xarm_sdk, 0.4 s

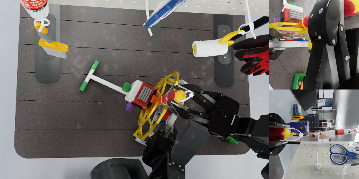R 496 15 314, 42 91 2, 91 -42 1, 30. L 427 4 194, 56 -30 -77, -47 -89 0, 13. Camera 446 212 856, 12 -19 -98, -1 -98 19
right.set_servo_cartesian([495.8, 15.4, 313.6, 18.6, -88.6, -133.2])
right.set_gripper_position(242)
left.set_servo_cartesian([427.4, 3.7, 194.1, 179.7, -39.7, -27.5])
left.set_gripper_position(105)

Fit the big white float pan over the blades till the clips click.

right.set_servo_cartesian([495.1, 15.3, 311.8, 16.2, -89.0, -130.8])
right.set_gripper_position(78)
left.set_servo_cartesian([413.7, 11.4, 179.2, 179.9, -52.8, -27.8])
left.set_gripper_position(0)
